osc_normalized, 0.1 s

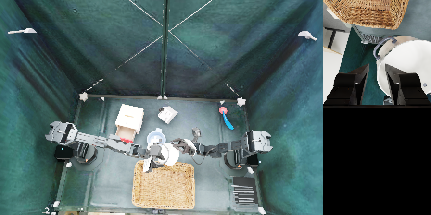R 15 -62 251, 5 90 42, -58 -32 75, 42. L -83 -13 242, -18 -83 -53, 98 -9 -19, 28. Camera -281 14 1317, 43 -1 -90, 4 -100 2

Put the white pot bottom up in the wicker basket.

[-0.016, -0.039, -0.035, -0.031, 0.013, 0.005, 1.00, 0.024, 0.062, 0.020, 0.006, -0.012, -0.027, -0.02]
